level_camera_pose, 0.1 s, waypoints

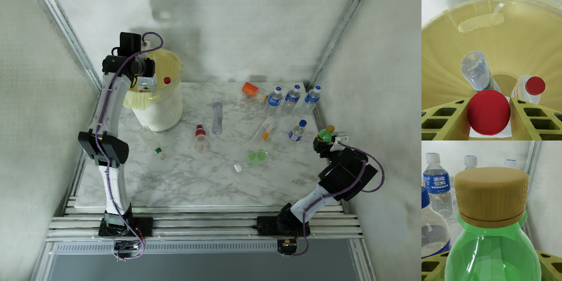R 492 825 510, -9 12 99, 99 -8 10, 56. L -250 632 707, 0 67 75, 99 8 -8, 29. Camera 963, 1 86 51, 100 -1 0
R623706377491512599599492510056 L437658427500567575599508492029

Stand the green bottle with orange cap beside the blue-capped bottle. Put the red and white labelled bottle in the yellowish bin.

R624709385493508599600497508015 L436673431502574568600505493000
